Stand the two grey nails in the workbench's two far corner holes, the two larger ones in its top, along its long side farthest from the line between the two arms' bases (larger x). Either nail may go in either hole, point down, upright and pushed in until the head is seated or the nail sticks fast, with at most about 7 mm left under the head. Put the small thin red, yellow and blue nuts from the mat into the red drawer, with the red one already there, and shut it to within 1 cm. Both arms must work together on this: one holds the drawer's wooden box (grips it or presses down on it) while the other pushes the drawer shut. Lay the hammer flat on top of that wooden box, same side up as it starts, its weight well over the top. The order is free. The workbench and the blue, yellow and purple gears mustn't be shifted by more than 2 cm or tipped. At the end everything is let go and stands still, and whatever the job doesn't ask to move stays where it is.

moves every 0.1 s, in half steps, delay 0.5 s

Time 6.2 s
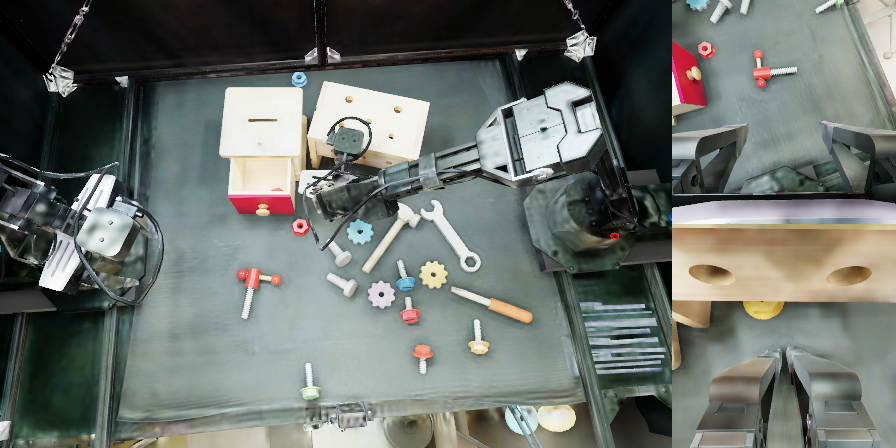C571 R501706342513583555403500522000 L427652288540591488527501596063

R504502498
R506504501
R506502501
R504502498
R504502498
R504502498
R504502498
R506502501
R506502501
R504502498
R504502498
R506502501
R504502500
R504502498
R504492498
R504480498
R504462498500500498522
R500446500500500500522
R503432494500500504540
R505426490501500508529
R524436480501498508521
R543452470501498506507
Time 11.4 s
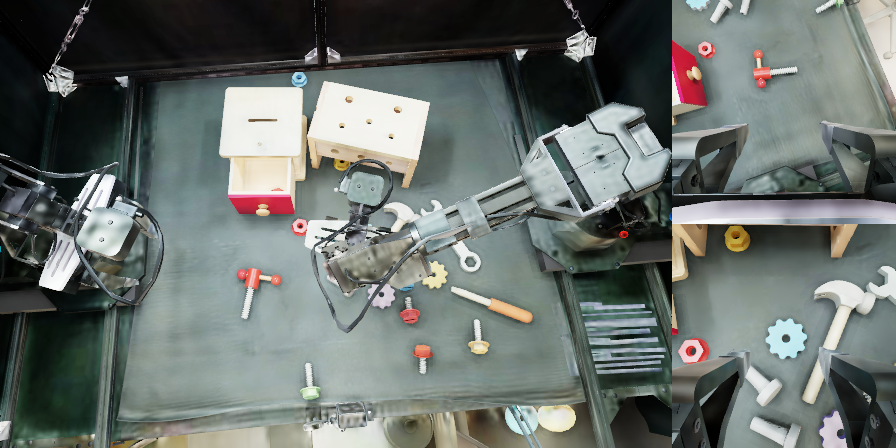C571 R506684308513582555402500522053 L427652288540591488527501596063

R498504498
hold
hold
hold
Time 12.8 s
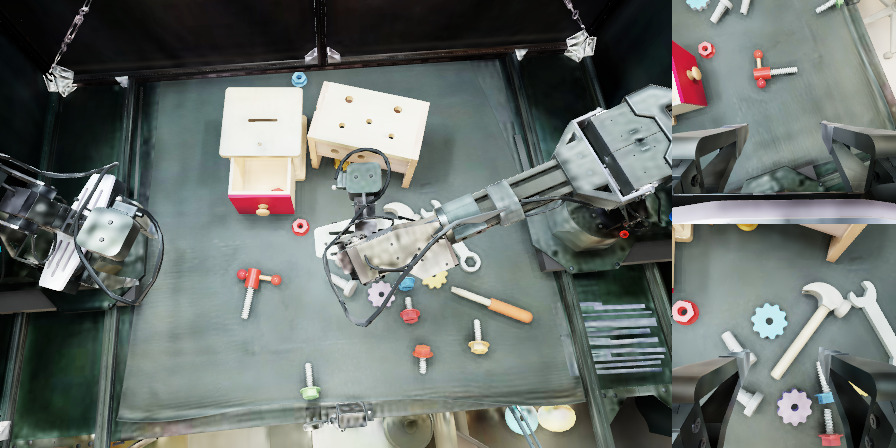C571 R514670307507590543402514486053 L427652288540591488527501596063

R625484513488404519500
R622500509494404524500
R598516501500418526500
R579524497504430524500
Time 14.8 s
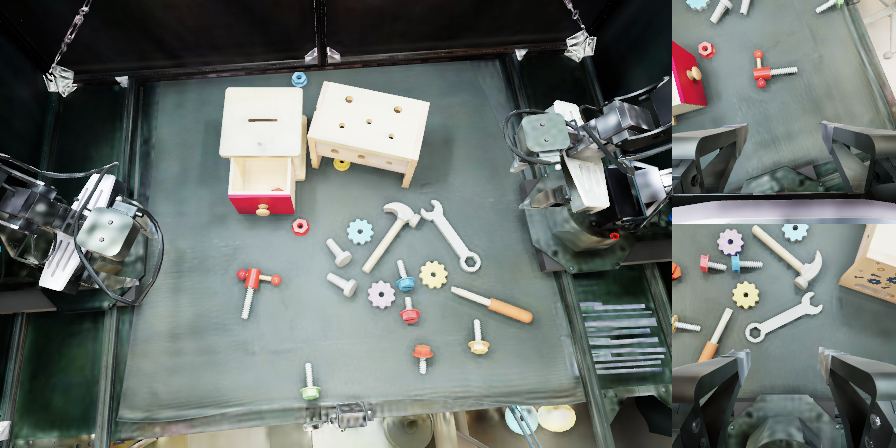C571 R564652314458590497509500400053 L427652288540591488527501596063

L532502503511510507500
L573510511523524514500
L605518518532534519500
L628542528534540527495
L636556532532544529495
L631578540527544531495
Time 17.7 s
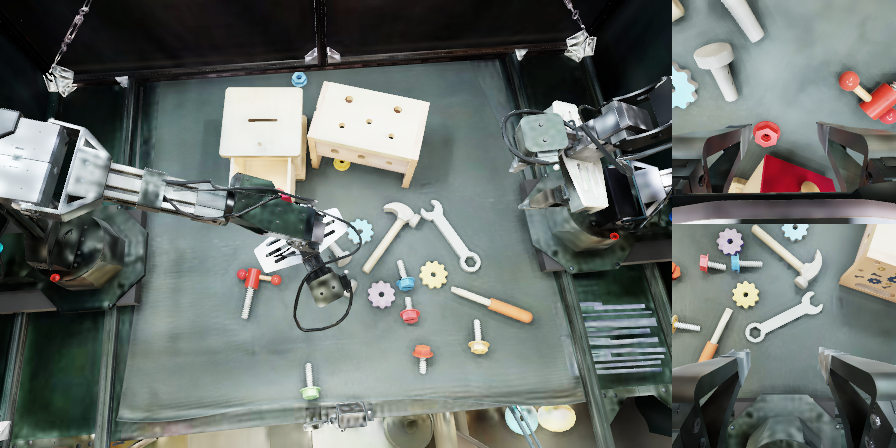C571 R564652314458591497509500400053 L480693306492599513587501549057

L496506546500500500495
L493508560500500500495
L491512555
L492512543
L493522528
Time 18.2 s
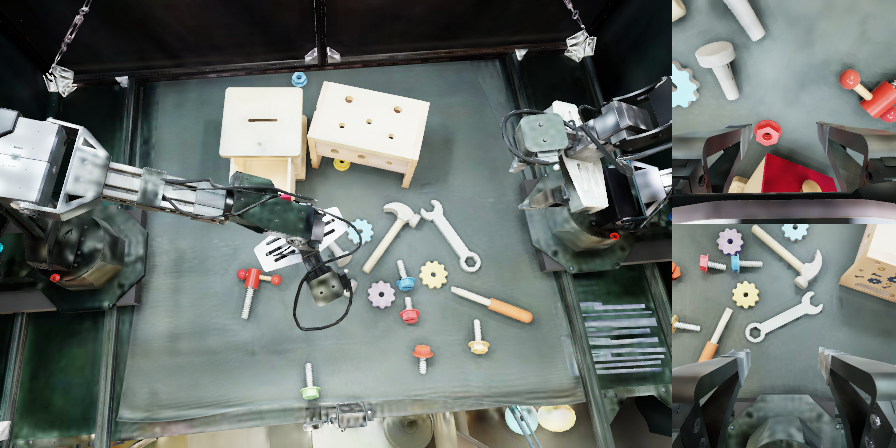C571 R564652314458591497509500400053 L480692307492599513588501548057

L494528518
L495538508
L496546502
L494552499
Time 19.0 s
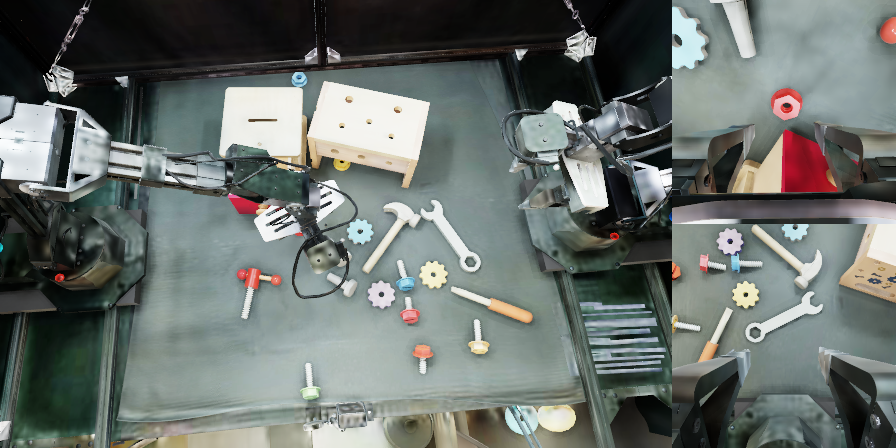C571 R564652314458591497509500400053 L479696319494599514588499548053

L490526499
L490520499500498504494
L492520499500498504494
L492520499500498504488
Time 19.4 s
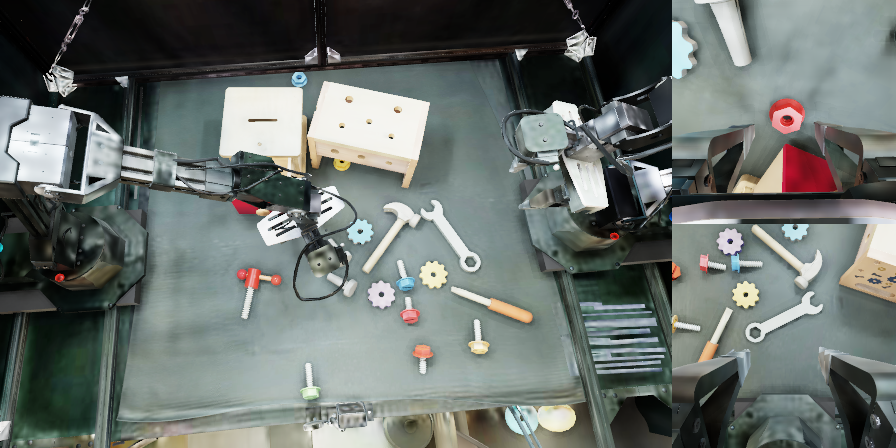C571 R564652314458591497509500400053 L479701319494599514588499547053

L492518499500498504488
L492514499500498504488
L496508500500500504488
L498506500500500502488
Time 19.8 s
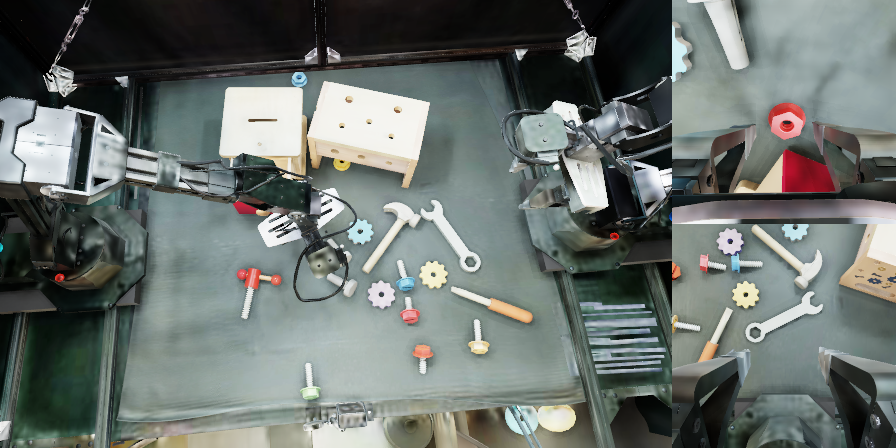C571 R564652314458591497509500400053 L479703319494599514588499547047

L500502500500500500488
L500500500500500500488
L500500500500500500488
L500500500500500500494
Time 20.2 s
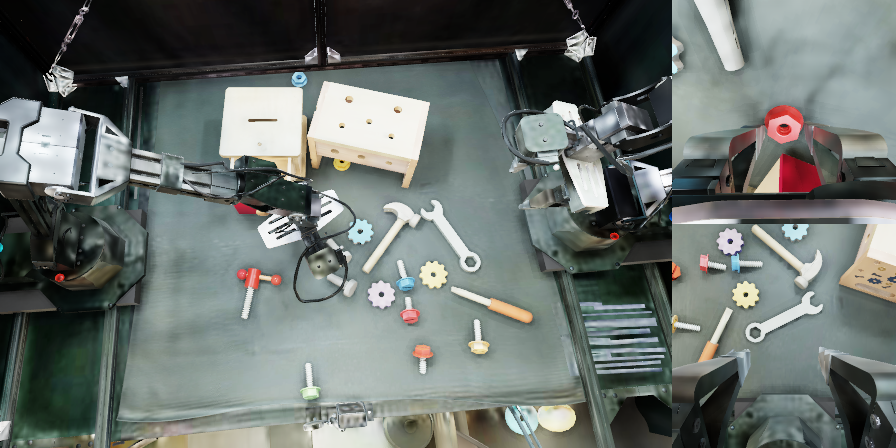C571 R564652314458591497509500400053 L479705319492599514588500548029

L500500500500500500494
L500500500500500500494
L500500500500500500504
hold
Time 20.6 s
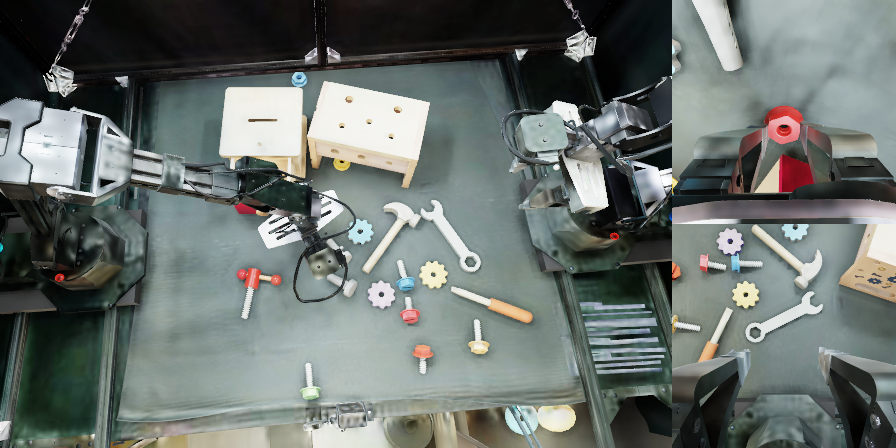C571 R564652314458591497509500400053 L479705319492599514588500548025

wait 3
L500486500
L500470500
L503442492
L513412485
L525392472501500494500
L530386461501502494500
L516372481497512494500
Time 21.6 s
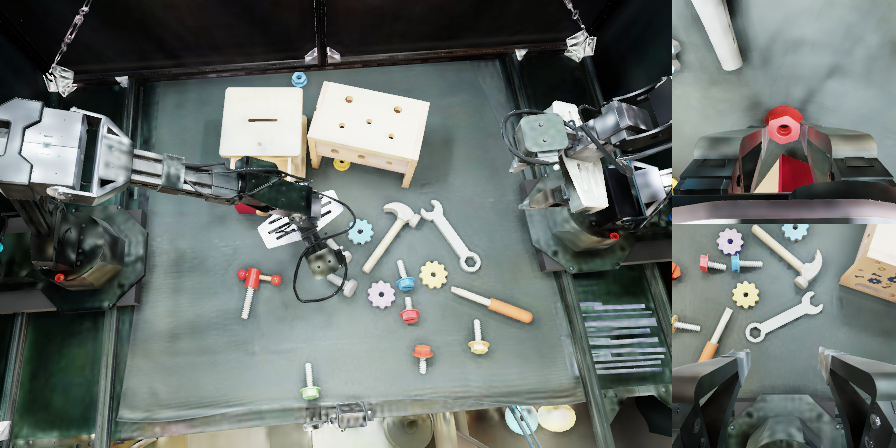C571 R564652314458591497509500400053 L477705319490599514588502548025

L497360514493522493500
L464368561485538493500
L442384591481548492500
L427416596481548488500
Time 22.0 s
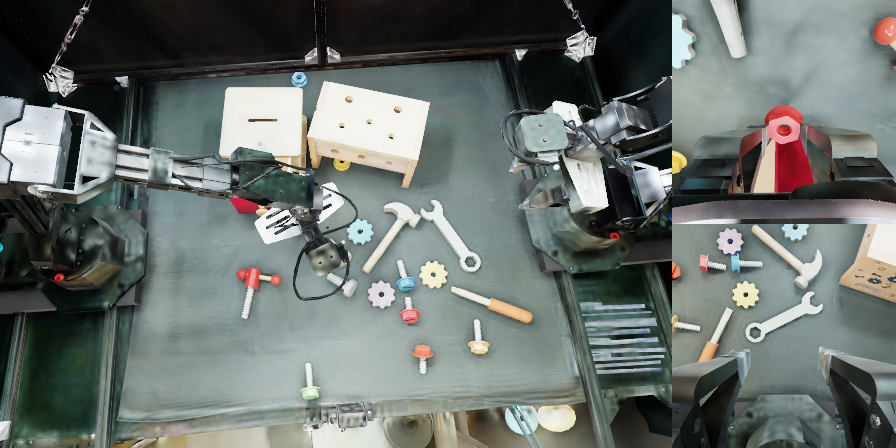C571 R564652314458591497509500400053 L478694318489598514587503550025

L422448581483548488500
L439500551489538489500
L457540530493526491500
L481570510497514494500
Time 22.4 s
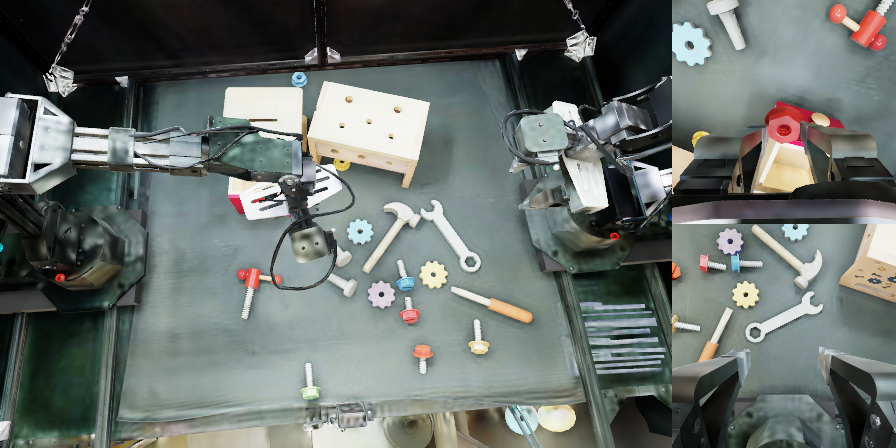C571 R564652314458591497509500400053 L476674321491599509595506531025

L494582501498506496500
L500584498
L500588498
L500576498
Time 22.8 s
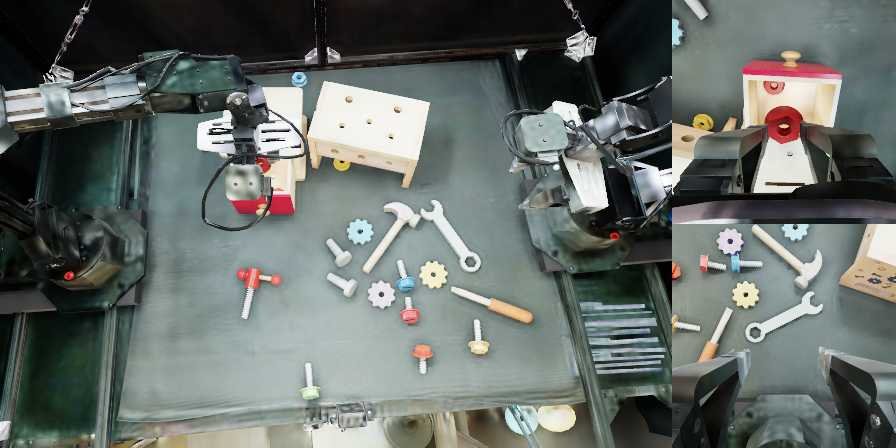C571 R564652314458591497509500400053 L463671336497600501600503502025

L500566498
L500552498
L500542498
L500524500
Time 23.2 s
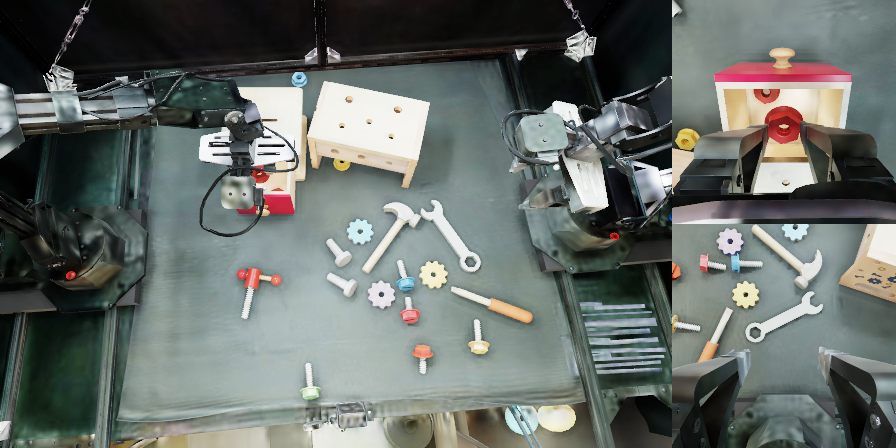C571 R564652314458591497509500400053 L462683336499600501600501500025

L498512500
L498506500500502500514
L500504498500502500511
L500502498500502500506
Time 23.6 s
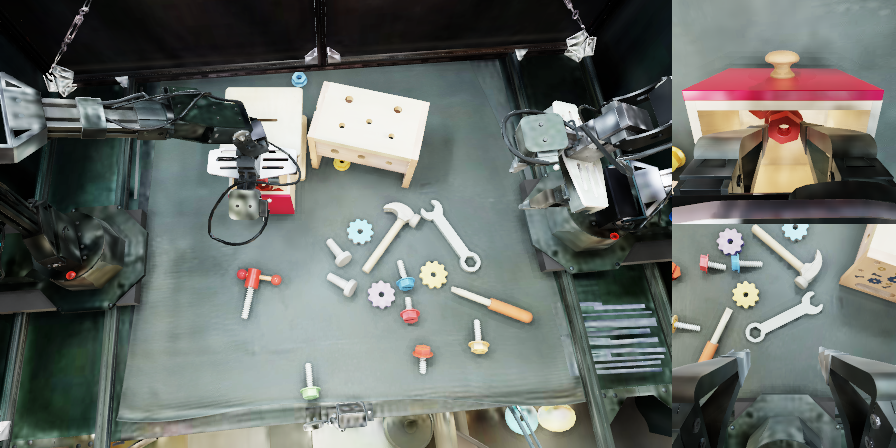C571 R564652314458591497509500400053 L462694336500600500600500500025

hold
hold
hold
hold
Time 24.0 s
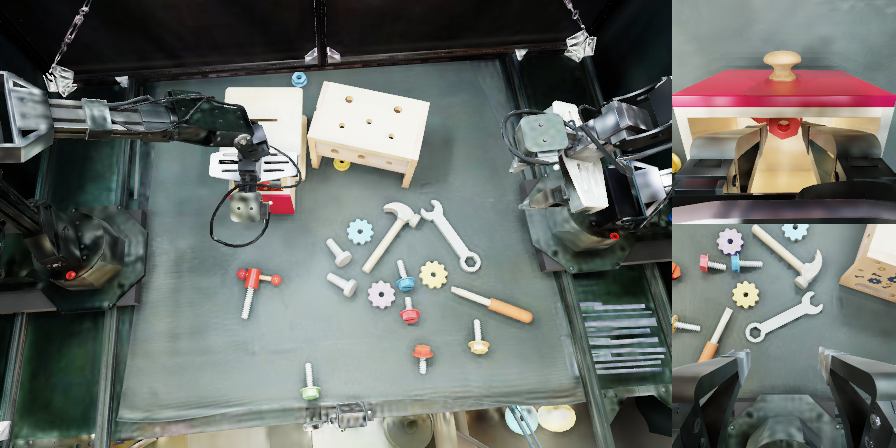C571 R564652314458591497509500400053 L462696336500600501600500500036

hold
hold
hold
hold
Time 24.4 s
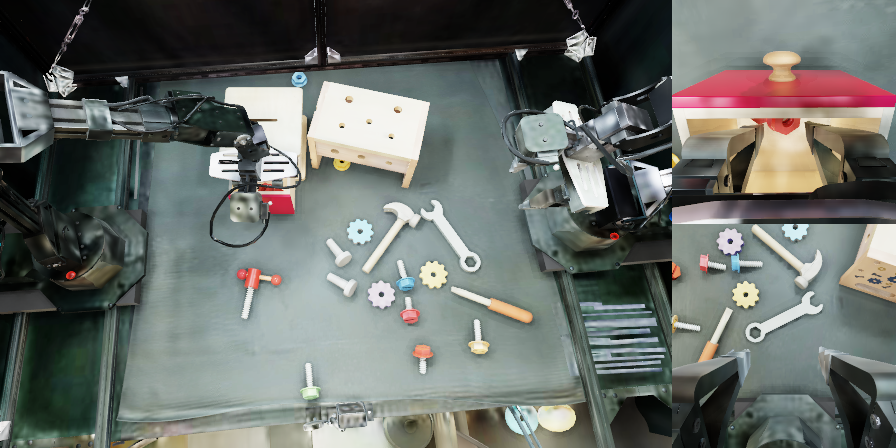C571 R564652314458591497509500400053 L462696336499600500600501500036

L500486500
L500470500
L498432500
L506394503
L510366503
L508354503
L509376509508478499500
L509400515516456503500
L510438523530432505500
L516462528538418503500
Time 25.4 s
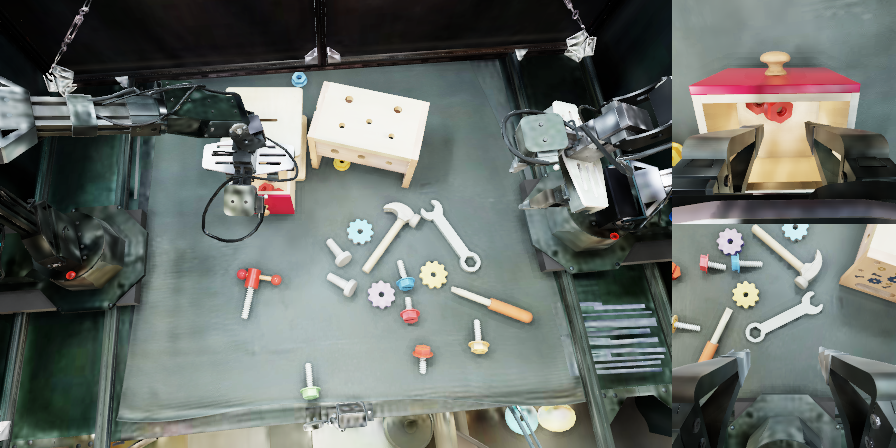C571 R564652314458591497509500400053 L461683336497600500600503499036

L521486532544410498500
L525494534551408495500
L531498531556410485500
L536494527558412477500
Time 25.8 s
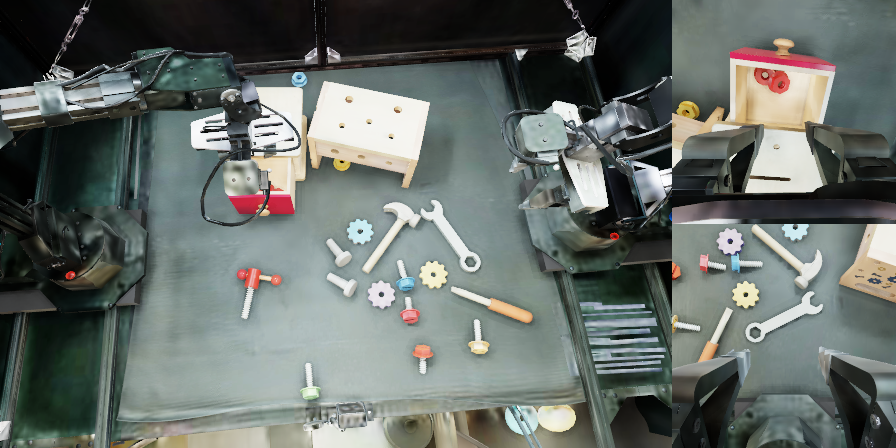C571 R564652314458591497509500400053 L461667339493599508597505525036

L542492524559418465500
L548488524562420457500
L555484519561426449505
L559482513561430443505
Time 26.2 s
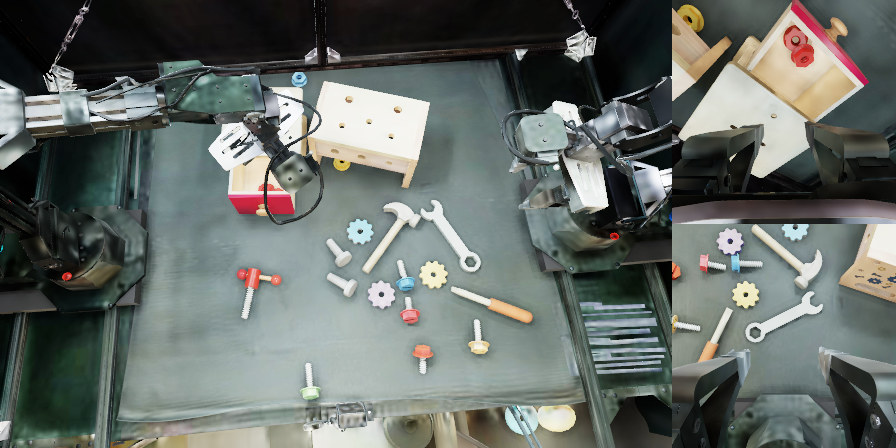C571 R564652314458591497509500400053 L462666344485595526570492571036

L566480508560436433500
L568476504561442427500
L574474499558448419500
L579472493554454413500
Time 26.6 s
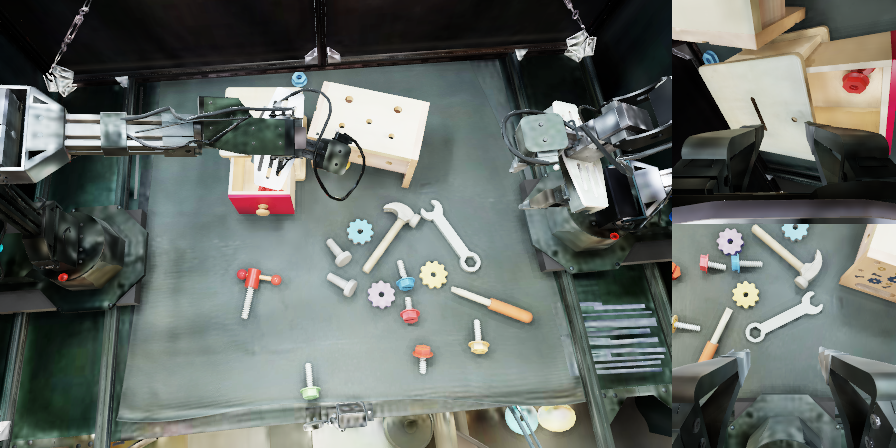C571 R564652314458591497509500400053 L468667348482583553511448585037

L582470485551462406500
L584470480547468404500
L587486472541476401500
L585502468537482401500
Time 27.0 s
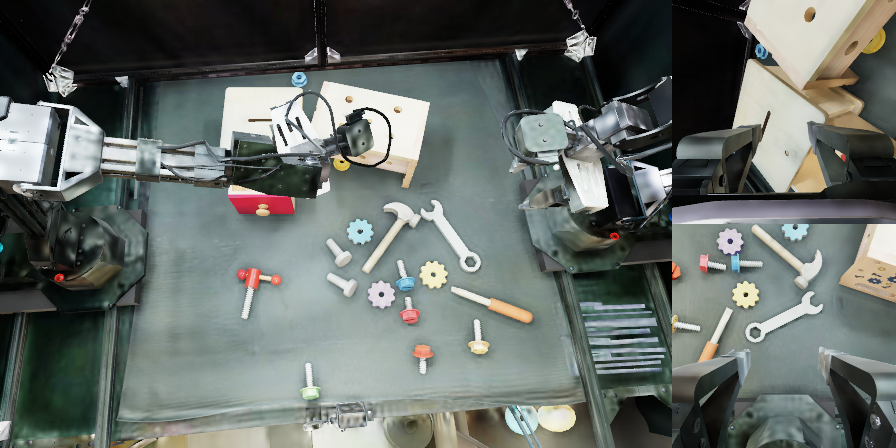C571 R564652314458591497509500400053 L478666347488567573454431555040

L571538470527490420500
L557568473520498440500
L531576487511502465500
L512576501507502485500
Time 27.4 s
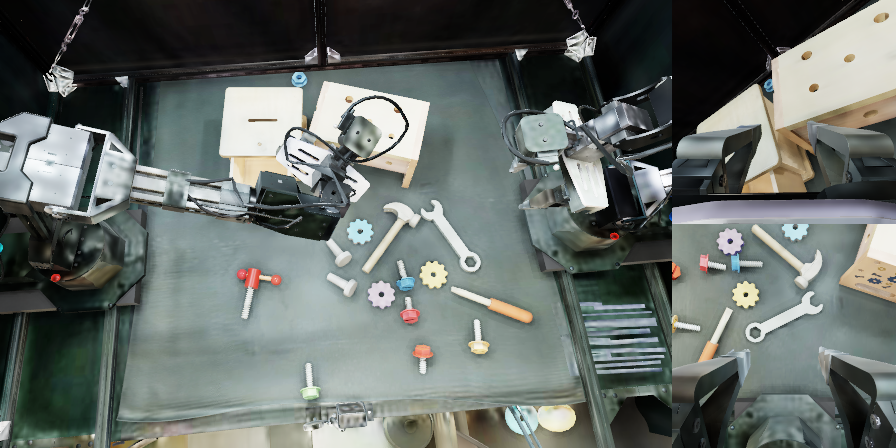C571 R564652314458591497509500400053 L491666343501547588410462522040

L501572510504502496500
L497568516
L494560522
L492554525
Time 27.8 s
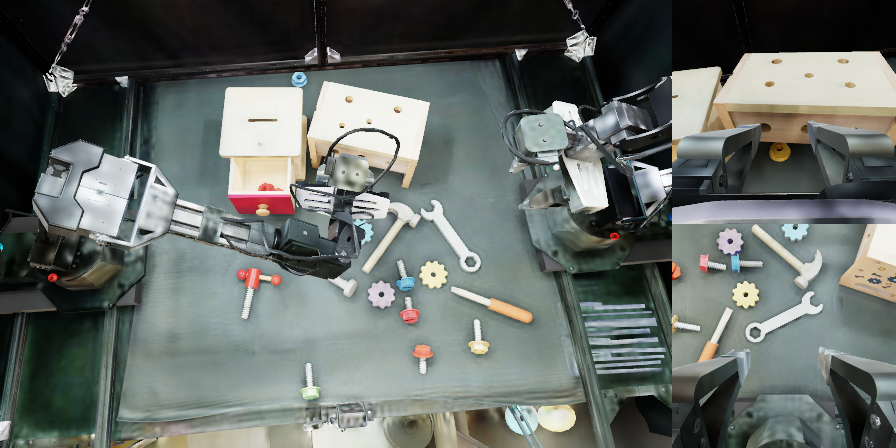C571 R564652314458591497509500400053 L501679338513534593401499514040

L491540527
L493530528
L494520524
L496516522
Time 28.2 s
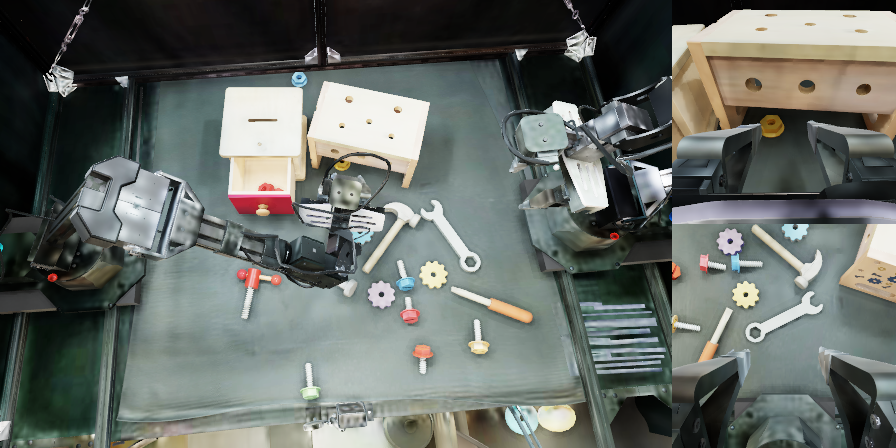C571 R564652314458591497509500400053 L500694339514534593401500515040

L499504516
L499496512
L501488508
L501488506
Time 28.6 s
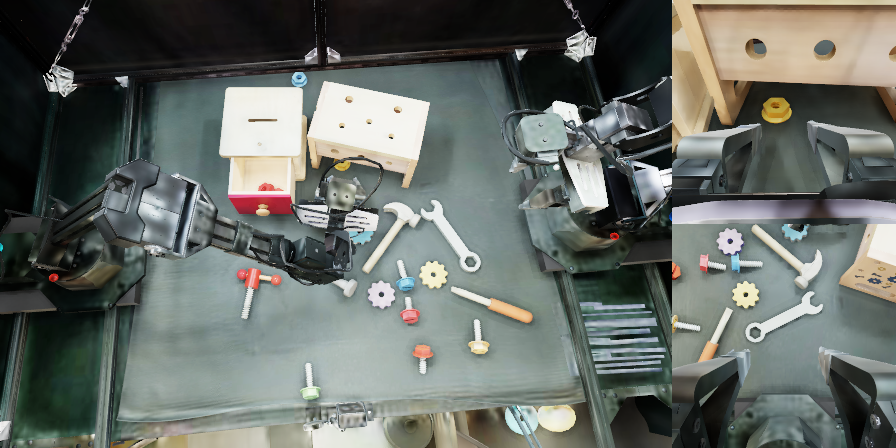C571 R564652314458591497509500400053 L498702343514534593401499515040

L501488506
L501488506
L501488506
L500490504
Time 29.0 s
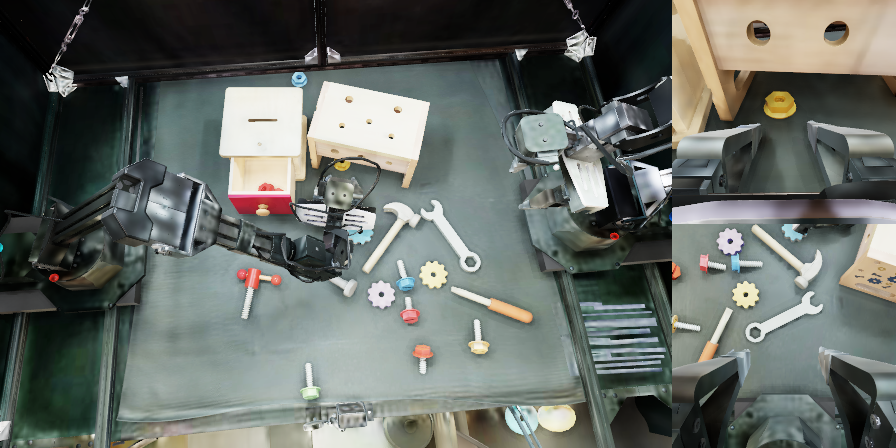C571 R564652314458591497509500400053 L498704344514533593401499515040

L500492502
L502492500
L502492500
L502492500
L502494500
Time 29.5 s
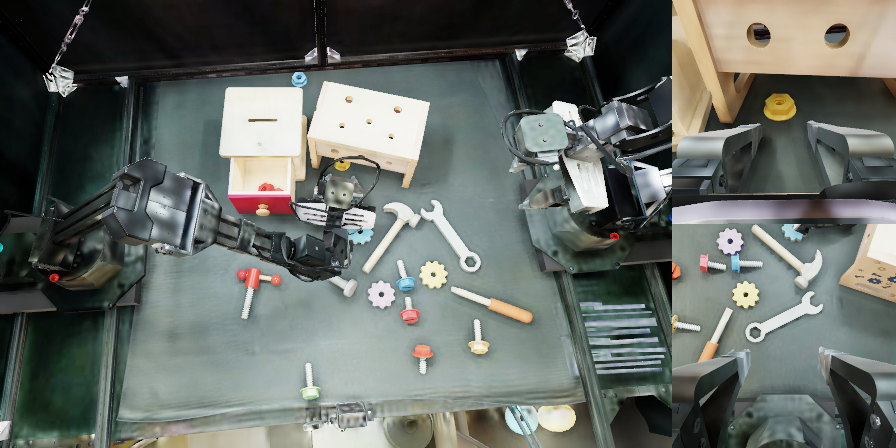C571 R564652314458591497509500400053 L498704345514533594401499515040

L502494500
L502494500
L502496500
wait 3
L499500508500500498505
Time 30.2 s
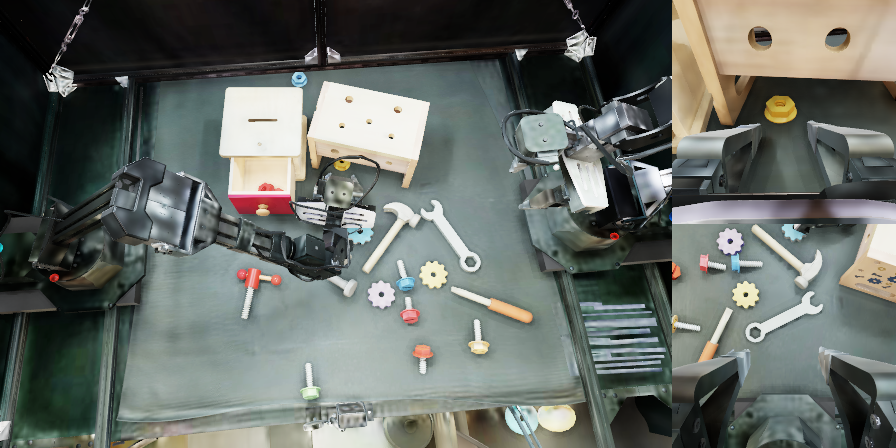C571 R564652314458591497509500400053 L498703345514532594401500515040

L498502518502500498505
L497504528502500500505
L497506532
L499508532
L499508528
L502510524
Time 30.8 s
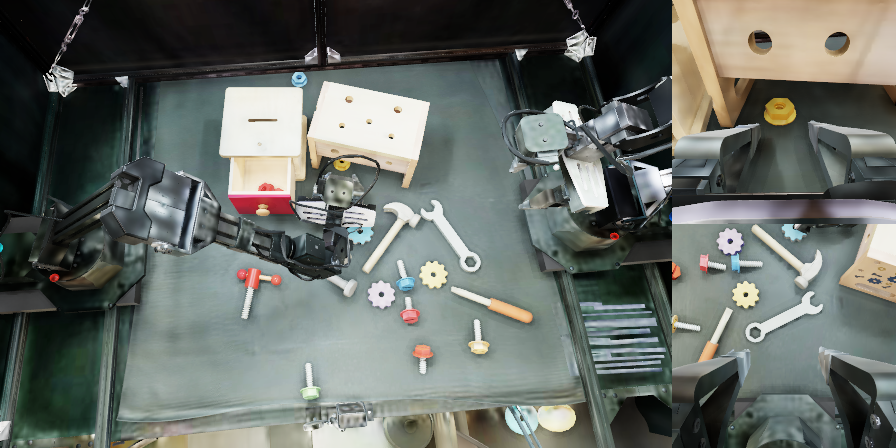C571 R564652314458591497509500400053 L498703346514532594401501515044

L504510522
L504508522
L504510520
L503510512
